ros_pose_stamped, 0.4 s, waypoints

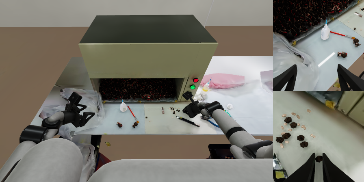R 568 -246 13, 46 34 -82, 59 -81 -1, 11. L 456 295 173, 66 -53 -53, -64 -77 -1, 63. Base. Camera 66 57 717, 69 0 -72, 0 -100 -1
right_pose: {position: {x: 0.5675, y: -0.2457, z: 0.0134}, orientation: {x: -0.908, y: -0.293, z: -0.283, w: 0.097}}
right_gripper: {position: 0.0110}
left_pose: {position: {x: 0.4562, y: 0.2952, z: 0.1730}, orientation: {x: 0.822, y: -0.301, z: 0.457, w: 0.158}}
left_gripper: {position: 0.0630}
base: {forward: 0.0000, left: 0.0000, turn_left: 0.000}

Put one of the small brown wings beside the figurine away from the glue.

right_pose: {position: {x: 0.5711, y: -0.2467, z: 0.0327}, orientation: {x: -0.907, y: -0.293, z: -0.287, w: 0.095}}
right_gripper: {position: 0.0049}
left_pose: {position: {x: 0.4565, y: 0.2953, z: 0.1732}, orientation: {x: 0.822, y: -0.301, z: 0.457, w: 0.157}}
left_gripper: {position: 0.0643}
base: {forward: 0.0000, left: 0.0000, turn_left: 0.001}
